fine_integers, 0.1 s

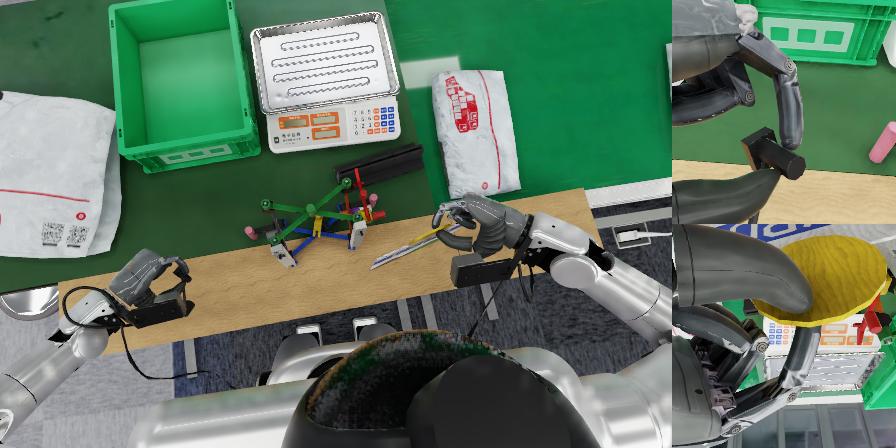R 275 -179 316, -7 66 -75, 95 28 16, 3, tips 60 147 90, 64 134 128, 26 100 80, 23 99 84, 8 124 87. L 273 308 148, 2 -60 -80, -94 26 -22, 13, tips 37 -137 102, 22 -133 143, -11 -109 87, -17 -111 85, -26 -133 88. Camera 155 10 1008, 22 -3 -98, -13 -99 0
27451,-17862,31599,-14718,-20981,-7372,341,6028,14688,9033,6439,13376,12824,2608,10042,8046,2254,9877,8398,836,12413,8743,27269,30844,14756,15520,-21893,7506,1303,3698,-13730,10232,2180,-13250,14334,-1113,-10877,8672,-1719,-11134,8494,-2624,-13270,8812

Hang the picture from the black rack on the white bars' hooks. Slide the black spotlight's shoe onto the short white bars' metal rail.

25868,-11681,30900,-14626,-20871,-7529,0,6032,14683,9045,6439,13371,12823,2608,10042,8045,2250,9878,8389,835,12414,8738,25698,27130,16146,16436,-18638,8862,0,3705,-13721,10256,2181,-13253,14335,-1113,-10879,8661,-1719,-11134,8494,-2624,-13270,8812
